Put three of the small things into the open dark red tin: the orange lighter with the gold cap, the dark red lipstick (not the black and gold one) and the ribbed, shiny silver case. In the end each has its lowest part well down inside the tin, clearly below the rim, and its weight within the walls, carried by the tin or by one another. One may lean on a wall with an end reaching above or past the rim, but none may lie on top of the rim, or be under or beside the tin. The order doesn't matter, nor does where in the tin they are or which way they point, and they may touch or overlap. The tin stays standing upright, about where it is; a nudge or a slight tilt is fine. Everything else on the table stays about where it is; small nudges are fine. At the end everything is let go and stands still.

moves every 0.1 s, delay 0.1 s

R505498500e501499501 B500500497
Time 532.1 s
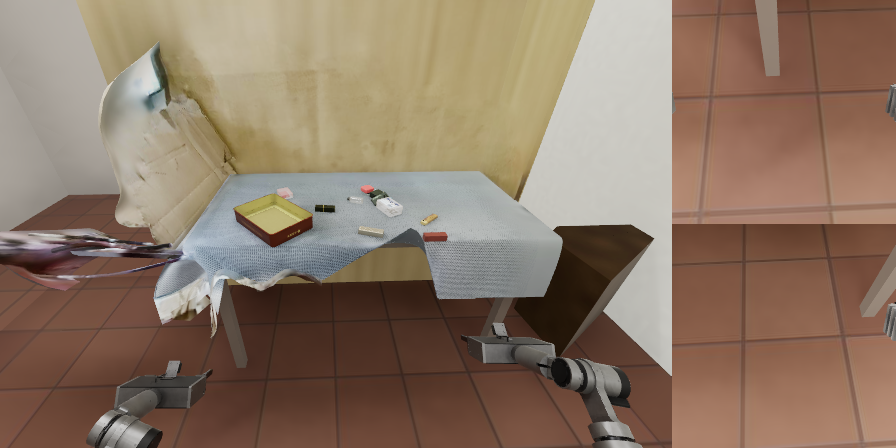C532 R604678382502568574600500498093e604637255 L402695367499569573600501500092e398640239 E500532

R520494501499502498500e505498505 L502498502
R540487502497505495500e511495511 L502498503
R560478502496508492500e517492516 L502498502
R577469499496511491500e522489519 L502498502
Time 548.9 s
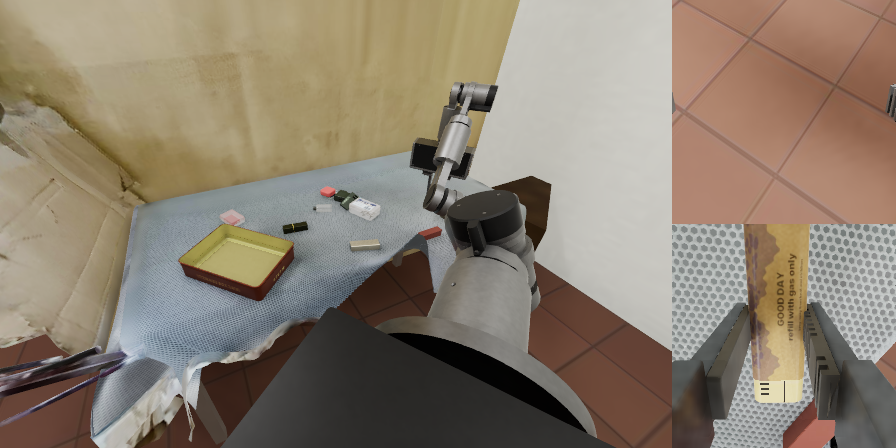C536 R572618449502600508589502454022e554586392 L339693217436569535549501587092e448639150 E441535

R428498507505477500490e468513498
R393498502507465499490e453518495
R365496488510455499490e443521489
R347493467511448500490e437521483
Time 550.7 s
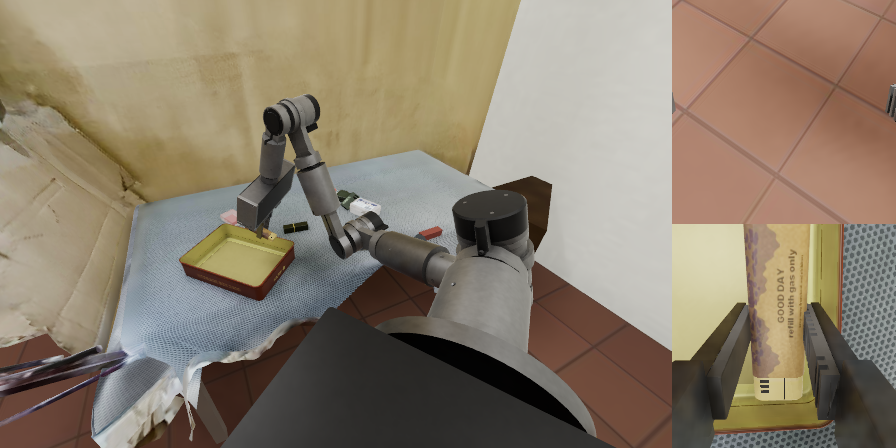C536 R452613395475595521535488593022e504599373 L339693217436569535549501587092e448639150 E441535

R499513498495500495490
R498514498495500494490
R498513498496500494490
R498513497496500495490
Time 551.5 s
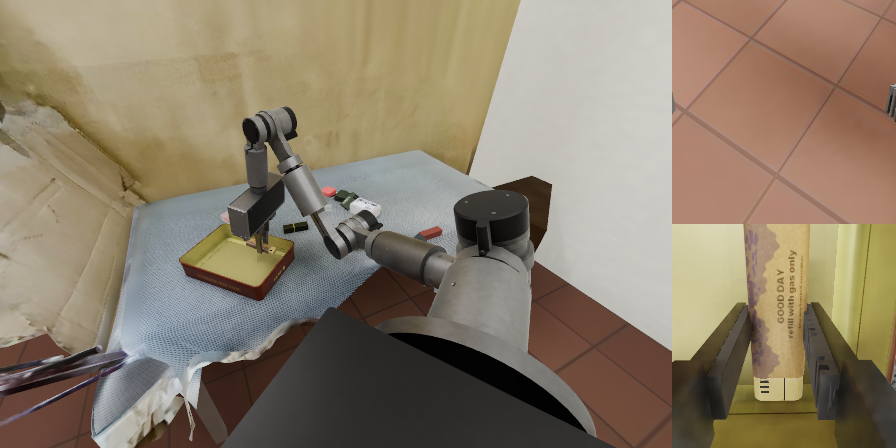C536 R451624393491599508534496594022e501598371 L339693217436569535549501587092e448639150 E441535

R499513499496500495490e493500494
R500513499497500496490e494501493
R500514499497500496490
R500512500497500497490
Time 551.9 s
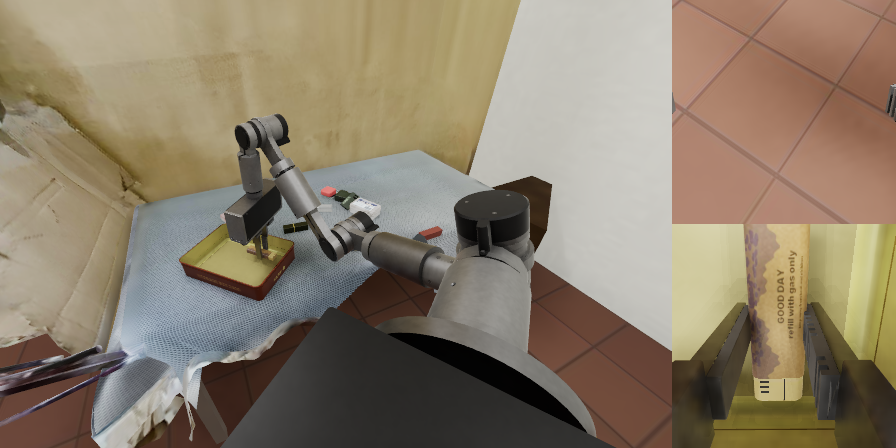C536 R451630393497600503534498594022e499598370 L339693217436569535549501587092e448639150 E441535

R500510500497500497490
R500506499499499498515
R500502500500499500515
R500500500500500500511
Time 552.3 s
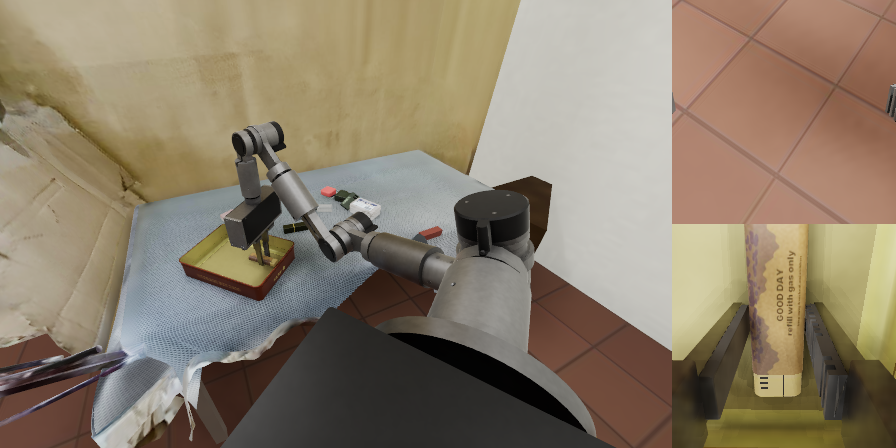C536 R451633393500600500534500594030e499598369 L339693217436569535549501587092e448639150 E441535

hold
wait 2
R500495500501500502500
R500490500502500503500
R500489500503500503500
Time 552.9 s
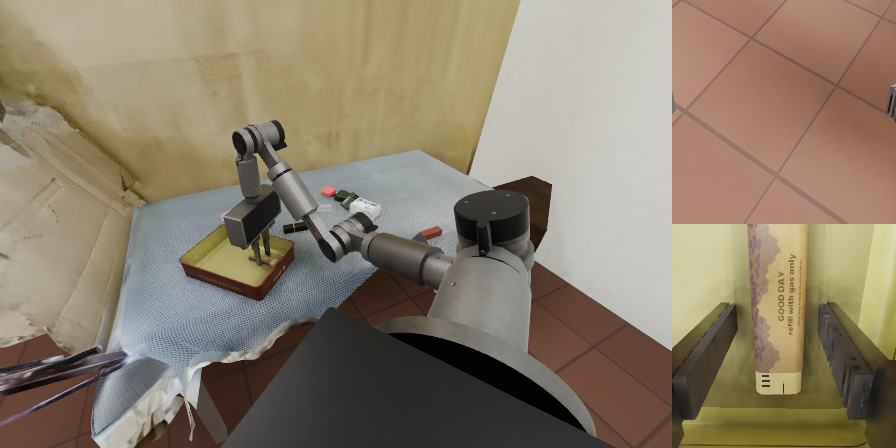C536 R451631393498600502533499594035e499598369 L339693217436569535549501587092e448639150 E441535

R500489500503500503500
R500488501503500504500
R500488501503500504500e497501496
R500489501503500504500e497502495
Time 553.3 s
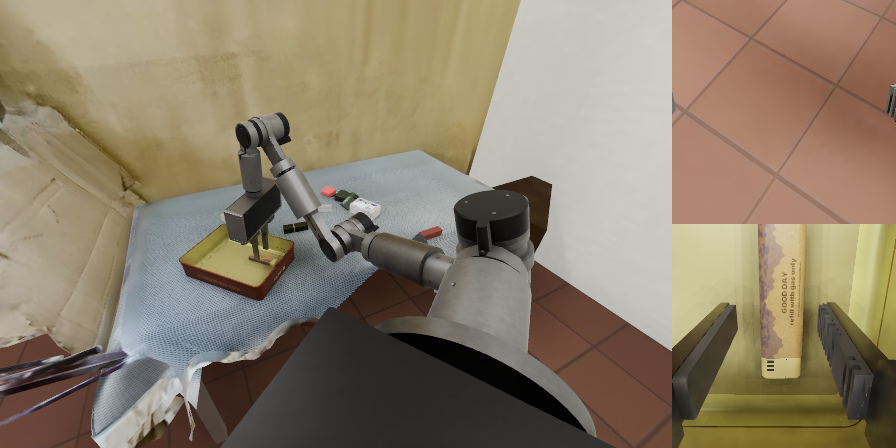C536 R451625394492599507534496594035e499598369 L339693217436569535549501587092e448639150 E441535

R499489499503501504500
R499489499504500505507
R500488500504500505507
R500488501504500505506
